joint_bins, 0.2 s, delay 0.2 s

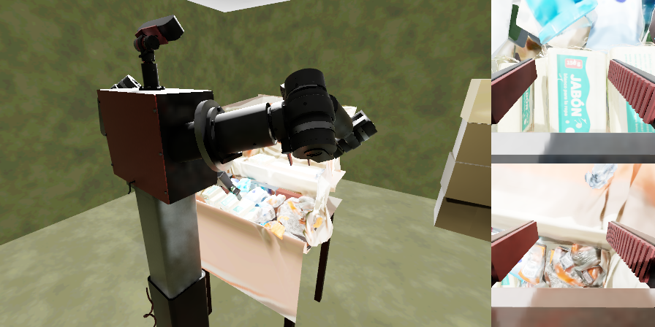R joints -29 73 68 -89 31 118 37, 551 -153 115, 34 -9 -94, 20 -97 17, 79. L joints 42 90 -13 -103 -10 108 -104, 368 109 -67, 58 2 -81, -5 -100 -6, 81. Camera -430 -635 506, 72 60 -34, 64 -77 0

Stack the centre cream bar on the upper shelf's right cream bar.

124 126 132 118 137 131 124 239 128 129 128 128 128 128 127 188
